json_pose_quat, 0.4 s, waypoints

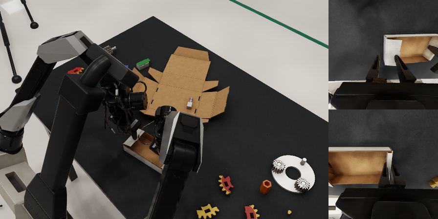R 304 -114 18, 14 -1 -99, 19 -98 4, 9. L 271 49 53, 16 -12 -98, 17 -97 14, 36. Camera -106 -516 964, 45 47 -76, 72 -69 0
{"right": {"position": [0.304, -0.114, 0.018], "rotation": [0.011, 0.993, 0.096, 0.072], "gripper": 0.009}, "left": {"position": [0.271, 0.049, 0.053], "rotation": [0.066, 0.991, 0.092, 0.073], "gripper": 0.036}}

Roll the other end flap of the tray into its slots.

{"right": {"gripper": 0.000}, "left": {"position": [0.272, 0.043, 0.033], "rotation": [0.065, 0.991, 0.090, 0.071], "gripper": 0.037}}
